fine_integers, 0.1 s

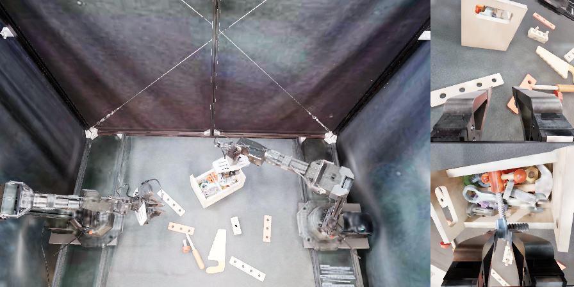R 162 -54 144, -20 20 -96, 35 -90 -26, 11. L 42 199 98, 11 -77 -63, -87 -38 31, 26. Camera -229 14 1244, 44 -2 -90, 1 -100 3
16184,-5443,14448,-28361,-5607,2338,1063,4189,19888,9803,20452,-11428,6753,2607

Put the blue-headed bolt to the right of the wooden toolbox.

18668,-9071,19680,-28724,-5416,2150,0,8116,15601,12130,23495,-8075,6019,2552
